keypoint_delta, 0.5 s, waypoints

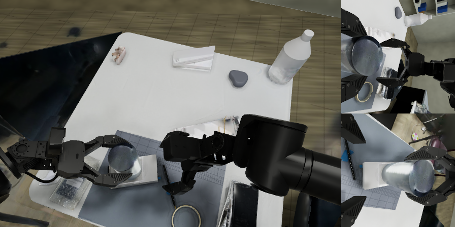R -27 645 160, -60 80 -3, -8 -3 100, 108. L -111 593 167, 90 43 11, 13 -1 -99, 76. Camera 759, 0 89 46, 100 0 0

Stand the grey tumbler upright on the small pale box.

R500500500500499500500500500 L501509501495500542505499459
